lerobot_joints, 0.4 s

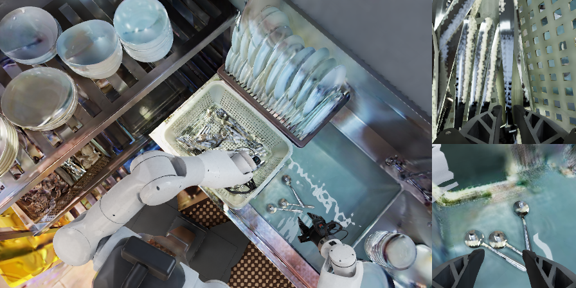R joints 4 7 -29 -90 46 7 49, 352 -427 182, 38 45 -81, 77 -64 0, 41. L joints -31 -113 60 -75 172 33 13, 392 -138 188, 5 -19 -98, -44 -88 15, 12. Camera 233 -88 1367, 19 9 -98, 45 -89 0
{"right_j1.pos": 4.3, "right_j2.pos": 6.9, "right_j3.pos": -28.8, "right_j4.pos": -89.9, "right_j5.pos": 45.9, "right_j6.pos": 7.4, "right_j7.pos": 48.8, "right_grip.pos": 49, "left_j1.pos": -30.6, "left_j2.pos": -113.5, "left_j3.pos": 60.1, "left_j4.pos": -75.4, "left_j5.pos": 172.1, "left_j6.pos": 32.9, "left_j7.pos": 13.5, "left_grip.pos": 15}

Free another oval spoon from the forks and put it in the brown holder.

{"right_j1.pos": 4.3, "right_j2.pos": 6.9, "right_j3.pos": -28.8, "right_j4.pos": -89.9, "right_j5.pos": 45.9, "right_j6.pos": 7.4, "right_j7.pos": 48.8, "right_grip.pos": 49, "left_j1.pos": -29.7, "left_j2.pos": -112.6, "left_j3.pos": 59.3, "left_j4.pos": -75.1, "left_j5.pos": 172.5, "left_j6.pos": 32.4, "left_j7.pos": 14.4, "left_grip.pos": 0}
